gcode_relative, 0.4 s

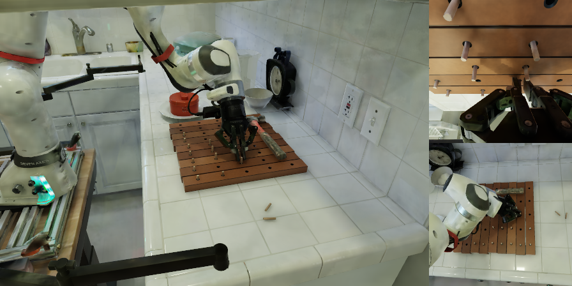R 572 -146 38, 1 -61 -79, 100 2 0, 15. Camera 344 -796 500, 19 83 -52, 97 -23 0

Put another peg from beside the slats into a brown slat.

G91 G1 X0.0 Y0.1 Z36.8 A0.0 B1.2 C1.5 S14.5
